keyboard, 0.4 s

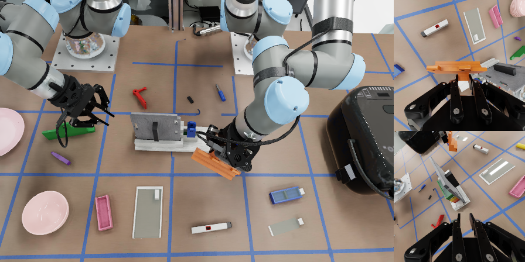R -225 668 392, 50 87 1, -49 29 -82, 27. L 100 657 289, -29 95 7, -88 -30 38, 29. Camera 823, 6 88 47, 100 -7 0

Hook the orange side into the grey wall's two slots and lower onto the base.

R> d16 r2 w11 k14 q9 l5 L> a31 r33 w64 i20 e12 j16 x29
